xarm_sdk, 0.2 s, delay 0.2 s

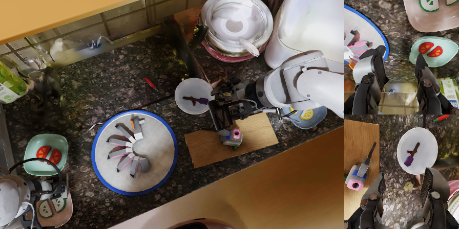R 434 -217 162, 32 46 -83, 93 0 36, 55. L 385 255 129, 14 -13 -98, 27 96 -9, 40. Camera 238 -5 812, 31 -12 -94, -35 -94 0
right.set_servo_cartesian([434.1, -217.3, 162.4, 156.8, -25.4, 100.1])
right.set_gripper_position(388)
left.set_servo_cartesian([384.8, 254.9, 128.8, -174.9, 10.0, 165.0])
left.set_gripper_position(281)

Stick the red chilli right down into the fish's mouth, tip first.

right.set_servo_cartesian([485.3, -175.0, 162.3, 154.6, -15.2, 114.1])
right.set_gripper_position(394)
left.set_servo_cartesian([377.3, 275.4, 117.1, -179.2, 7.6, 152.3])
left.set_gripper_position(284)
